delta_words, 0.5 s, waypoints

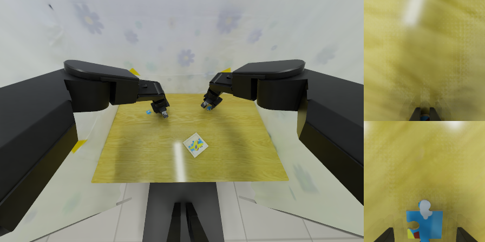R 202 565 440, 1 100 0, -68 0 73, 46. L -127 582 396, 1 100 1, -90 1 -44, 6. Base. Camera 596, 1 87 49, 100 -1 0

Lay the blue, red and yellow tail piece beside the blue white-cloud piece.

R right 0 tipaway 0 open 1 L right 1 down 4 away 1 tipaway 0 close 3 B500500500
